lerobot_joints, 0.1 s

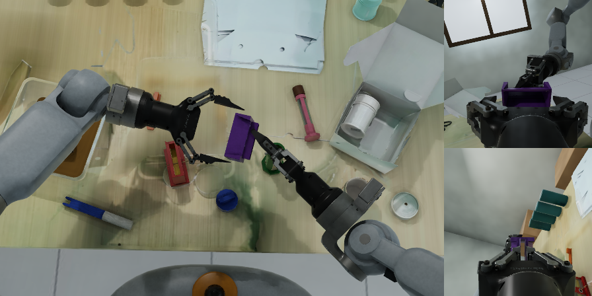R joints -33 24 -48 111 130 14 -26, 467 -71 226, 70 71 0, 18 -18 -97, 11. L joints 10 -52 43 -69 -54 -25 68, 464 -37 221, -20 -97 -13, -95 23 -23, 101. Camera 91 -19 1251, 32 1 -95, 3 -100 0
{"right_j1.pos": -33.4, "right_j2.pos": 23.6, "right_j3.pos": -48.3, "right_j4.pos": 111.1, "right_j5.pos": 130.5, "right_j6.pos": 13.6, "right_j7.pos": -26.2, "right_grip.pos": 11, "left_j1.pos": 10.5, "left_j2.pos": -52.4, "left_j3.pos": 43.1, "left_j4.pos": -69.1, "left_j5.pos": -53.8, "left_j6.pos": -25.4, "left_j7.pos": 68.4, "left_grip.pos": 100}

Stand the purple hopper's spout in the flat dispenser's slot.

{"right_j1.pos": -33.4, "right_j2.pos": 23.6, "right_j3.pos": -48.3, "right_j4.pos": 111.1, "right_j5.pos": 130.5, "right_j6.pos": 13.6, "right_j7.pos": -26.2, "right_grip.pos": 0, "left_j1.pos": 10.6, "left_j2.pos": -52.7, "left_j3.pos": 43.4, "left_j4.pos": -69.4, "left_j5.pos": -53.5, "left_j6.pos": -25.1, "left_j7.pos": 67.9, "left_grip.pos": 96}
